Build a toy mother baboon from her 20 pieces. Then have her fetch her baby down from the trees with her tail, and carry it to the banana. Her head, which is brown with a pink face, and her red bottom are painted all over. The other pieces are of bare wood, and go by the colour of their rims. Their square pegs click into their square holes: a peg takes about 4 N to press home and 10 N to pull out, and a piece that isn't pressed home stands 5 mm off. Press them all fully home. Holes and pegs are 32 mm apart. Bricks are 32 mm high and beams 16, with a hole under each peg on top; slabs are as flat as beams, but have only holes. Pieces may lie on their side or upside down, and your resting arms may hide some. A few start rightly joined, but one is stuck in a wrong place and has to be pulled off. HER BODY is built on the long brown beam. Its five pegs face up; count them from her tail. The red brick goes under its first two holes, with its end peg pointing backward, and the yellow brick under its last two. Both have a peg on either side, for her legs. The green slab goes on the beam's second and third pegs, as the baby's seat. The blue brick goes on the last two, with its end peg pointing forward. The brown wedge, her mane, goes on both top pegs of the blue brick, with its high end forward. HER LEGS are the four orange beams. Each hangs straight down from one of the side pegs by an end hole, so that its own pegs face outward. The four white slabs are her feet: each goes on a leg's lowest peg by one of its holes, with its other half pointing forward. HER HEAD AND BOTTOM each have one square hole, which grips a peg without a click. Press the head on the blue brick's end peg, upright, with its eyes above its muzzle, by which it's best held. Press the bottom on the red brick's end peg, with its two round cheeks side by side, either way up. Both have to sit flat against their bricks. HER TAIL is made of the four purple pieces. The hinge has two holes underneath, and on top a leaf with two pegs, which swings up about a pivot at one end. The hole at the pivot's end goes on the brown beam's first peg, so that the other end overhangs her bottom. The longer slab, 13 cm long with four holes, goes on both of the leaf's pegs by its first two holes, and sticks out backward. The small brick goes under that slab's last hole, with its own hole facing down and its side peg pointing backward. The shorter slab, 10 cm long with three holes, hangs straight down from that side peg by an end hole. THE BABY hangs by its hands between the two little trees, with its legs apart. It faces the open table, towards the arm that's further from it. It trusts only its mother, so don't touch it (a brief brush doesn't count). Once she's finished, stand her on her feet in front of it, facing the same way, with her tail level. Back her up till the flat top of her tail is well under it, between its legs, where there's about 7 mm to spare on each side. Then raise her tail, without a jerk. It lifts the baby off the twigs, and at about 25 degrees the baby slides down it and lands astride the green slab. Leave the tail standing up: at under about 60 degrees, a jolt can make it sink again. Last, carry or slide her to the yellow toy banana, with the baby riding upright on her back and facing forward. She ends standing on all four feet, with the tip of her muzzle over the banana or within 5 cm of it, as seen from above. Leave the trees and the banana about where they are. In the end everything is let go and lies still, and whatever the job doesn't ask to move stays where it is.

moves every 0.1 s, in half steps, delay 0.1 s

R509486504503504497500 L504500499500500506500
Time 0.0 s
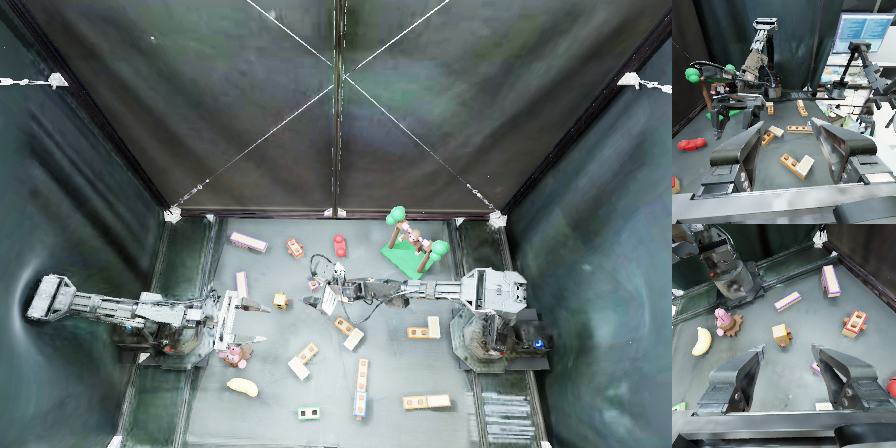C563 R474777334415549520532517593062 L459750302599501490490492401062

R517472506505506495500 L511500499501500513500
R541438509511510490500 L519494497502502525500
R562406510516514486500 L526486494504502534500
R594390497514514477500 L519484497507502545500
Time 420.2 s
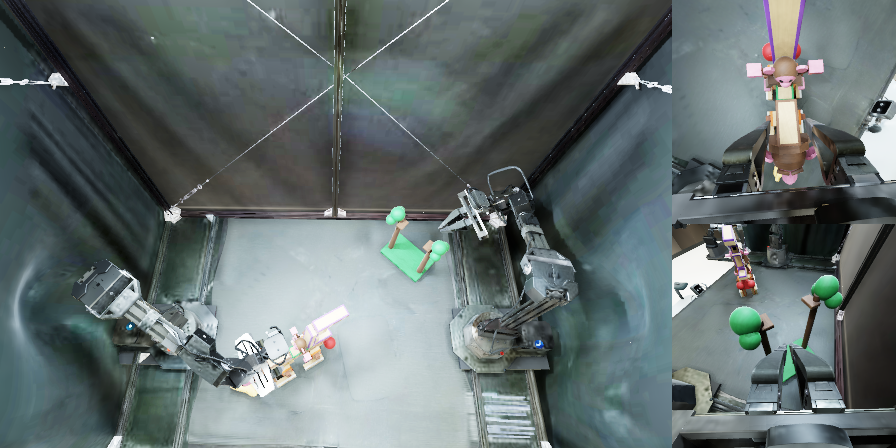C563 R576758374411539477476502597002 L463775286546585524550498413046

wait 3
L500496500
L498492499
L493476496
L489460495
L475436492
L461420492
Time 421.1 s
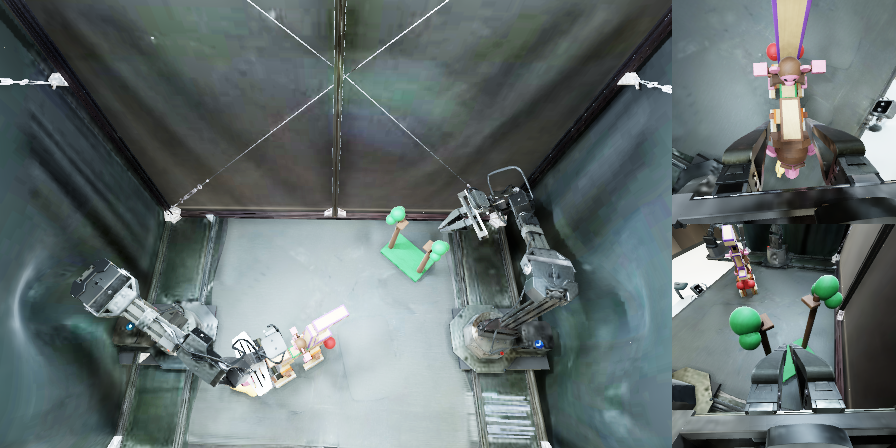C563 R576758374411539477476502597002 L460770286545586525551499414046

L447418497
L441422503
L449440505
L462456504
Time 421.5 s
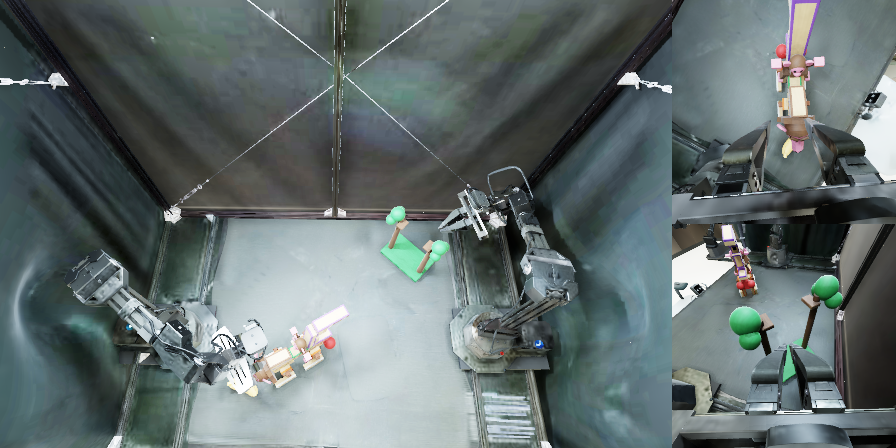C563 R576758374411539477476502597002 L449757287546586525551498414046

L481474501
L494484498
L502492494
L502492494
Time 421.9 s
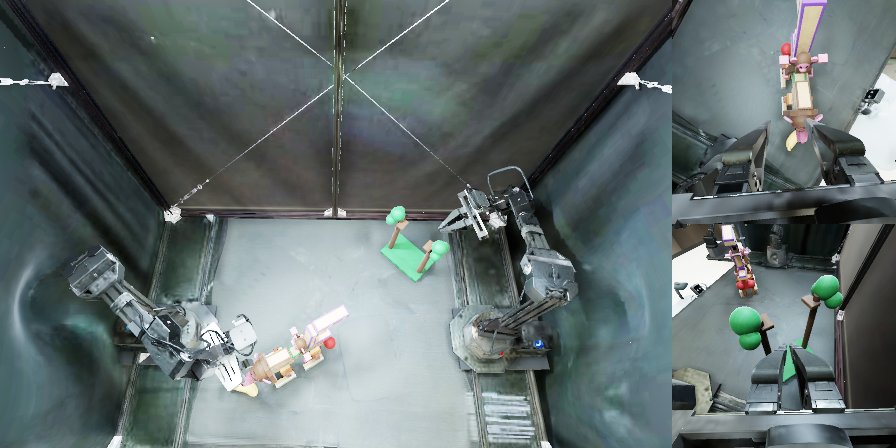C563 R576758374411539477476502597002 L447755288545586525551498414046

L503492495
L503492495
L503496497
hold
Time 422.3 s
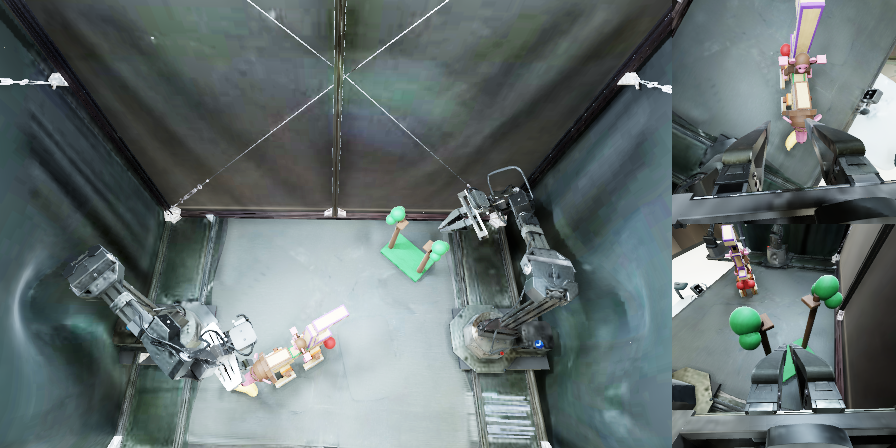C563 R576758374411539477476502597002 L447755288546585524551497414046

hold
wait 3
R507482498500500500540
R512466495500500500540
R520448495500500500531
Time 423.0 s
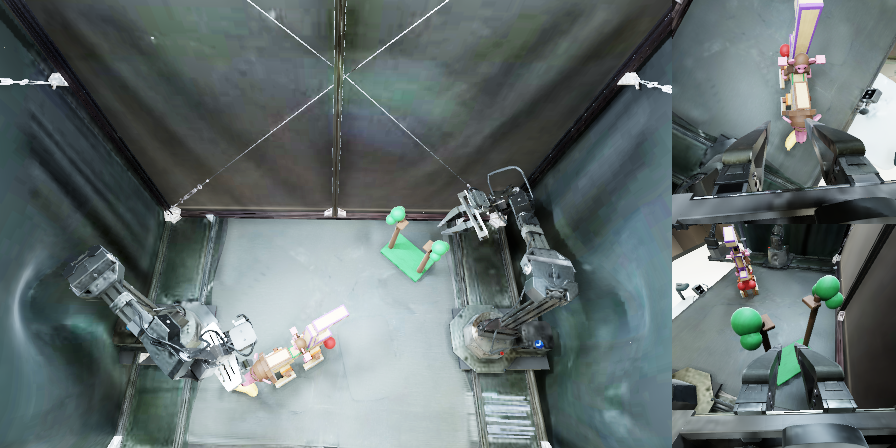C563 R577755373411538476475503597039 L448755288546585524550497414046

R524438496502500499512
R521444497
R517450498
R511468499
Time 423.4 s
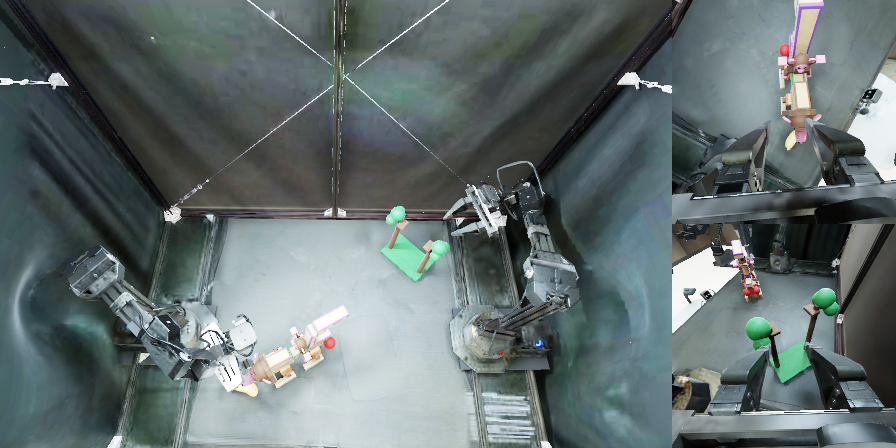C563 R581748372411538476475504597046 L448755288546585524550498414046

R504480499
R501488502
R501488502
R501488502
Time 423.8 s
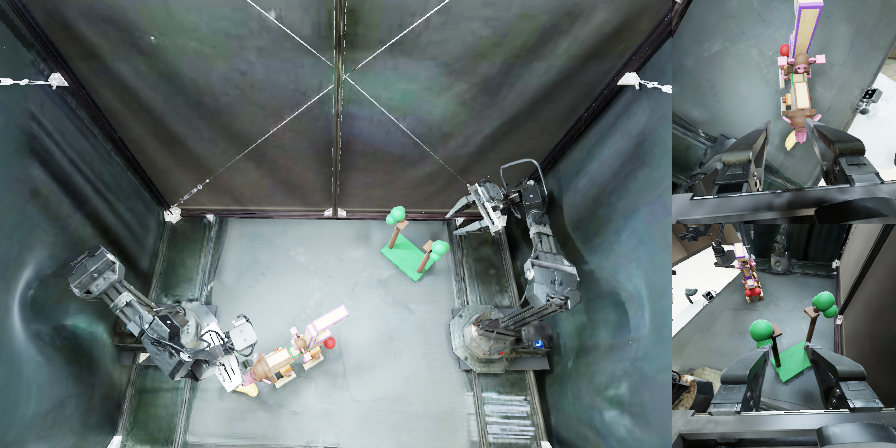C563 R581747372411538476475503597046 L448755287546586524550498414046

R501492502
R499496502
hold
hold
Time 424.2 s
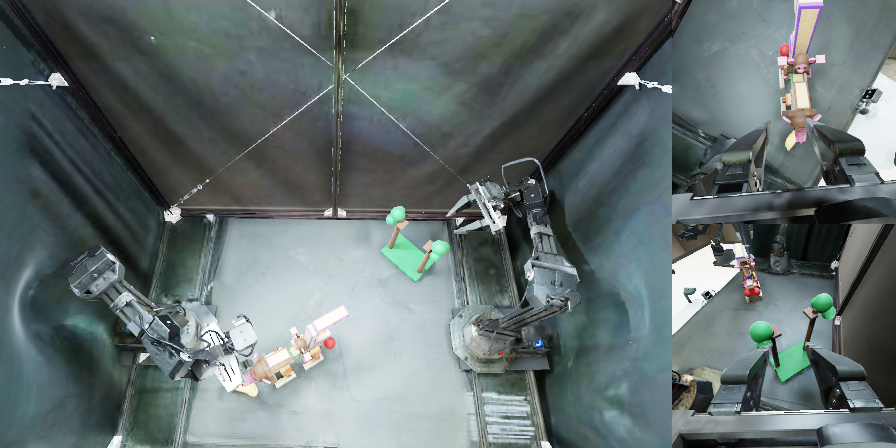C563 R581746372411539476475502597046 L448755287546586524550497414046

hold
hold
hold
hold
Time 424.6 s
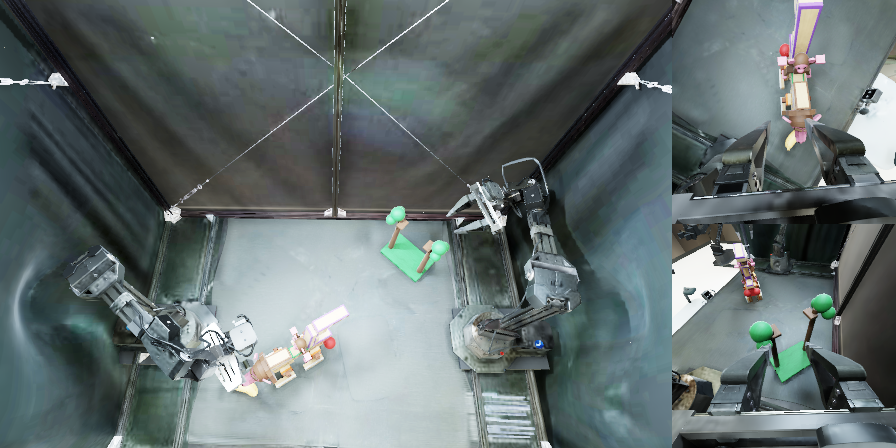C563 R581746372411539476475502597046 L448755287546586524550497414046

hold
hold
hold
hold
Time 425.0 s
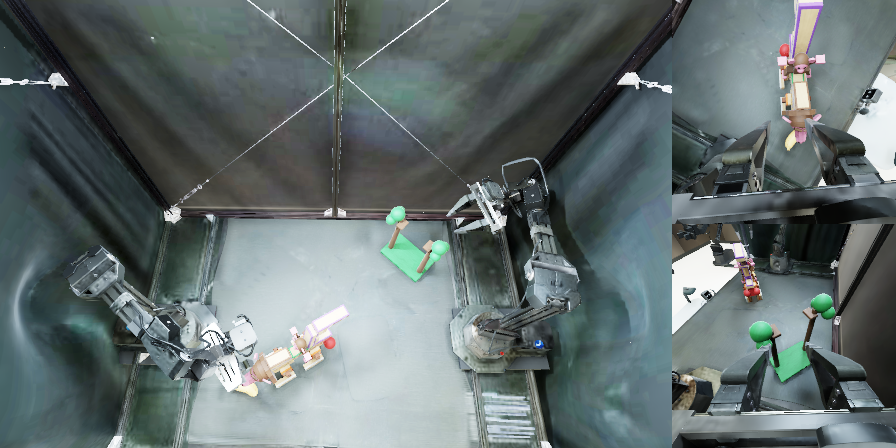C563 R581746372411539477475502597046 L448755287546586524550497414046

hold
hold
hold
hold
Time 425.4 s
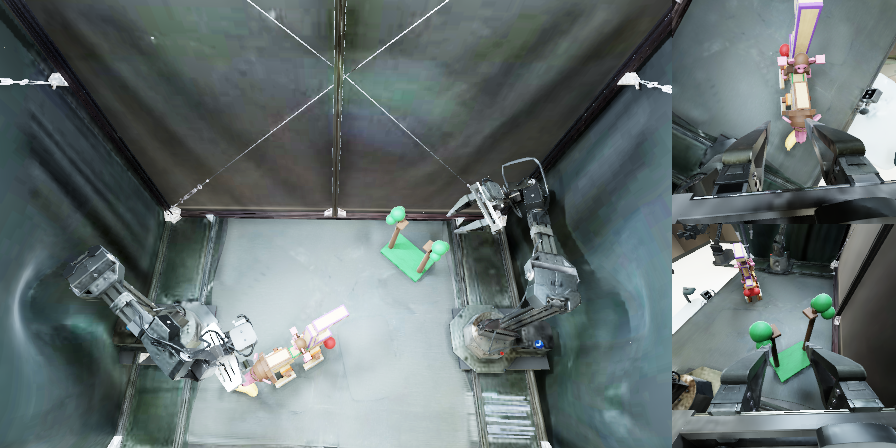C563 R581746372411539477475502597046 L448755287546586524550497414046

done
